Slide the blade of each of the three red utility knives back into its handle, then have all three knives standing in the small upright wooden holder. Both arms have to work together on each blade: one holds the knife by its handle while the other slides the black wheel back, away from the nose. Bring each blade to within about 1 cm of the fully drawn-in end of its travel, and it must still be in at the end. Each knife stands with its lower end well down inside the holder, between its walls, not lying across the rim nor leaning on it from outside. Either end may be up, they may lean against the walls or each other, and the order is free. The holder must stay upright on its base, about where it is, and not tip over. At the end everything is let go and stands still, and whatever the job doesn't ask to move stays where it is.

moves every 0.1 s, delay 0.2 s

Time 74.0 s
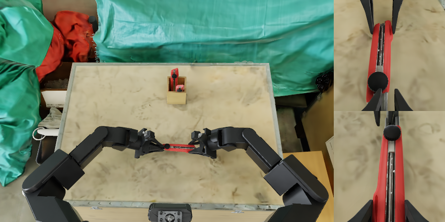C564 R522787354424565503505500600031e613746303 L499784353587550495494500400013e400747312

R491495497500498503490 L543494499501502497500
R486493494500497504490 L548491496501503496500
R491495495500498502490 L533495499
R495496497 L522497502
R496497498 L514499503
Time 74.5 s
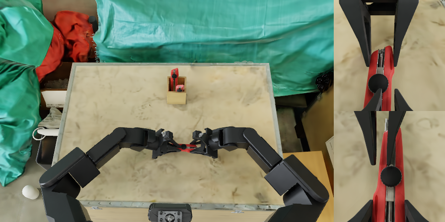C564 R522787354424565503505500600031e614746302 L516784352588547494494500400013e409751316

R497497498 L510498503
R498498499 L504498504
R498498499 L504498503
R498498499 L504498503e505503501
R498498499 L504498503
R498498499 L504497505
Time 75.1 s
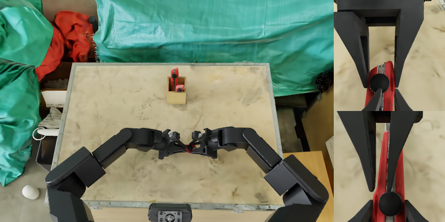C564 R522787353424565503504501600031e613746302 L519784351587548494493500400013e412753317

R498498499 L504497504
R498498499 L504497504
R498498499 L504497504
R498498499 L504497504
R498498499 L504497504
R498498499 L504497504
R498498499 L504497504
R498498499 L504497504
R498498499 L500492504
R498498499 L495487505
R498494501502497499490 L479477506
R499491502504495497490 L463469507
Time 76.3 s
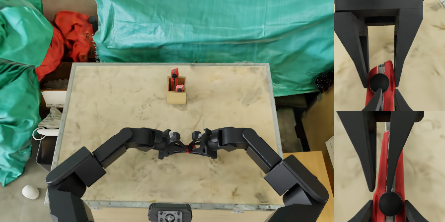C564 R522787353424565503504501600031e613745304 L519784351587549494493500400013e410751316

R502481512511489489490 L443467511503497500500
R510473521517484481490 L432469513503496501500
R509460530523481478490 L427477508503492501500
R508456531525478476490 L427483506503489501500
R509456530525477475490 L426488498501487501500
